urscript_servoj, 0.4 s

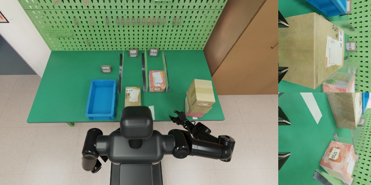R joints 33 -76 24 -103 -41 -23 0, 351 -321 63, 73 50 -47, 61 -78 14, 51. L joints 18 17 -43 -112 16 15 47, 369 35 57, 92 -2 -39, -2 -100 -1, 72. Camera -170 -5 1337, 50 -2 -86, -1 -100 1
servoj([0.5829, -1.3254, 0.4167, -1.8022, -0.7151, -0.3937, 0.0004]) # right
rq_move(135) # right
servoj([0.3114, 0.2973, -0.7510, -1.9583, 0.2743, 0.2600, 0.8136]) # left
rq_move(85) # left

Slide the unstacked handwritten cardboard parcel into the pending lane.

servoj([0.6216, -1.3509, 0.4135, -1.7927, -0.7236, -0.4322, -0.0220]) # right
rq_move(133) # right
servoj([0.2629, 0.2783, -0.7982, -1.8941, 0.2987, 0.2053, 0.8737]) # left
rq_move(83) # left
